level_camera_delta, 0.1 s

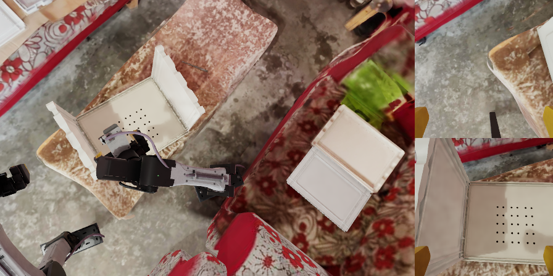R -95 910 127, -41 75 52, 80 2 60, 94. L -412 937 35, -15 88 45, 94 -1 34, 94. Camera 1249, 19 97 17, 98 -20 0

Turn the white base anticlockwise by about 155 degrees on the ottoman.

R472494488506503508500
